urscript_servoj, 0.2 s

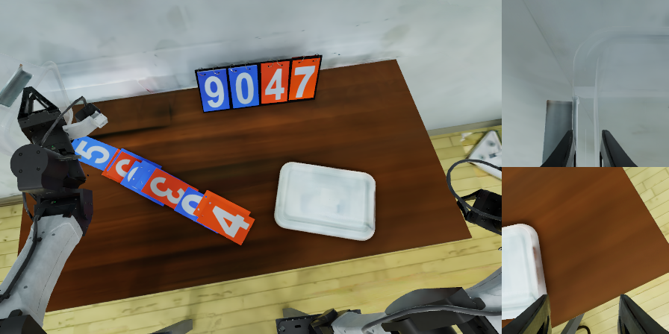R joints -65 103 101 -73 -25 -34, 226 -551 218, 48 -5 -87, -41 -89 -18, 44. L joints 2 93 60 44 -19 109, 498 308 348, 91 37 17, 6 31 -95, 18. Camera 108 -72 853, 37 -4 -93, -10 -99 0
servoj([-1.1392, 1.7930, 1.7697, -1.2738, -0.4352, -0.5998]) # right
rq_move(141) # right
servoj([0.0388, 1.6230, 1.0471, 0.7625, -0.3393, 1.9017]) # left
rq_move(207) # left

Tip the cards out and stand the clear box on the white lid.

servoj([-0.2074, 1.5170, 1.1297, 0.3983, -0.6170, 1.6060]) # left
rq_move(255) # left
